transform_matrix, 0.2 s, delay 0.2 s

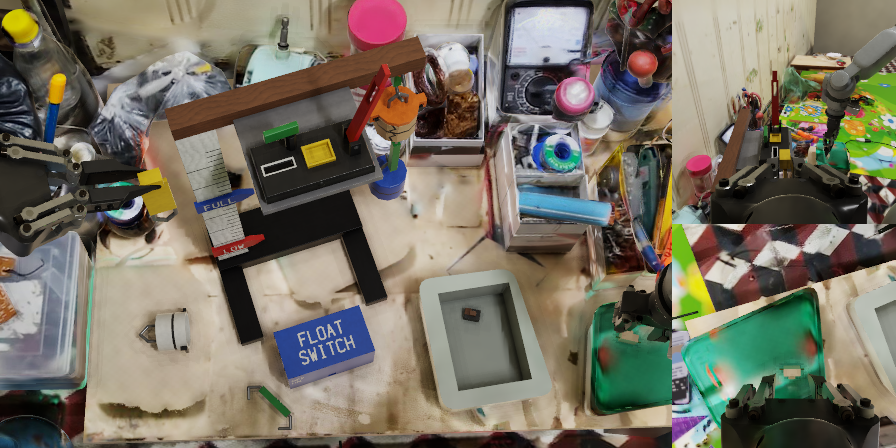R 373 -397 92, 4 -1 -100, 29 96 0, 36. L 422 111 476, 25 -87 -42, -96 -28 0, 12. Camera 121 -30 1148, 36 -2 -93, -4 -100 0
right matrix: -0.957 0.286 0.041 0.373 0.285 0.958 -0.010 -0.397 -0.042 0.002 -0.999 0.092; gripper: 0.036
left matrix: 0.120 -0.960 0.254 0.422 -0.401 -0.281 -0.872 0.111 0.908 0.002 -0.418 0.476; gripper: 0.012

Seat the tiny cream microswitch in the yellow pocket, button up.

right matrix: -0.958 0.283 0.037 0.371 0.283 0.959 -0.010 -0.396 -0.038 0.001 -0.999 0.079
left matrix: 0.119 -0.960 0.254 0.423 -0.401 -0.281 -0.872 0.111 0.908 0.002 -0.418 0.476; gripper: 0.000
